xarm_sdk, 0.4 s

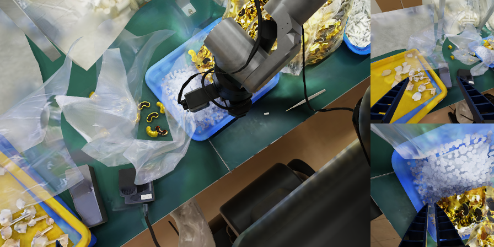R 273 -83 38, 0 0 -100, 95 -31 0, 12. L 240 415 241, 76 -31 -57, -37 -93 2, 102. Camera 154 144 895, 16 -13 -98, -62 -79 0
right.set_servo_cartesian([273.0, -82.8, 38.1, -179.8, 0.0, 71.9])
right.set_gripper_position(102)
left.set_servo_cartesian([240.5, 415.0, 241.4, 178.1, -55.1, -20.0])
left.set_gripper_position(850)

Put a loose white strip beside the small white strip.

right.set_servo_cartesian([272.6, -80.7, 19.7, -179.7, -0.1, 72.2])
right.set_gripper_position(97)
